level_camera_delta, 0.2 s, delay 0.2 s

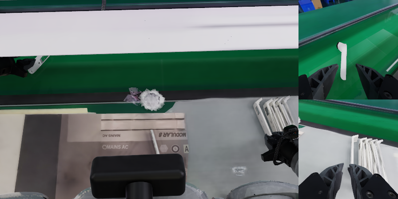R 348 1010 331, -21 72 66, 95 -1 32, 15. L -376 992 581, 39 71 59, 84 0 -55, 38. Camera 1072, 0 91 41, 100 0 0

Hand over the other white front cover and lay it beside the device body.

R508499506502506502499 L500500500500500500501
